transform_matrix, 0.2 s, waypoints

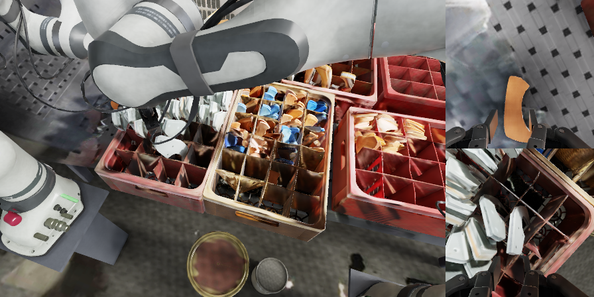R 200 191 232, 0 0 -100, -76 -65 0, 32. L 436 499 38, 0 0 -100, -43 -90 0, 44. Camera -98 -78 718, 51 16 -85, 30 -95 0
right matrix: 0.651 -0.759 -0.002 0.200 -0.759 -0.651 0.001 0.191 -0.002 0.001 -1.000 0.232; gripper: 0.032
left matrix: 0.902 -0.431 0.004 0.436 -0.431 -0.902 -0.002 0.499 0.005 0.000 -1.000 0.038; gripper: 0.044

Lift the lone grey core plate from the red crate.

left matrix: 0.904 -0.429 -0.001 0.427 -0.429 -0.904 0.001 0.500 -0.001 -0.001 -1.000 0.078
